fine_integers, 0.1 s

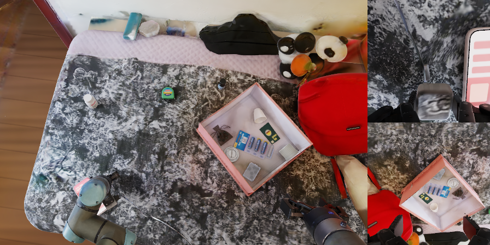R 370 -314 420, 46 0 -89, 1 100 1, 88. L 369 341 34, 19 17 -97, -66 75 0, 51. Camera 300 6 1214, 29 4 -96, 13 -99 0
37042,-31374,42023,128,26595,55,8751,36932,34067,3423,-10255,27087,1347,5062

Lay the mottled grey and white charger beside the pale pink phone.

37042,-31374,42025,129,26595,55,8758,36800,34080,2176,-10260,27113,1375,1051
